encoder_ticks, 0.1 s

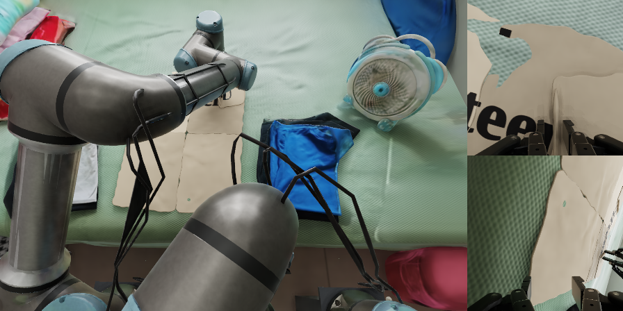R joints 147 -43 143 -227 -134 115, 279 51 36, 82 -1 -57, 54 31 78, 51. L joints 64 -41 74 -123 -90 139, 734 88 25, 0 0 -100, 27 -96 0, 25. Camera 79 0 814, 45 2 -89, 2 -100 -1
3725,1558,3675,-533,518,3354,51,2779,1580,2891,649,1026,3628,25

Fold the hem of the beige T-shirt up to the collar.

3725,1558,3675,-533,518,3354,52,2779,1583,2893,642,1026,3629,25
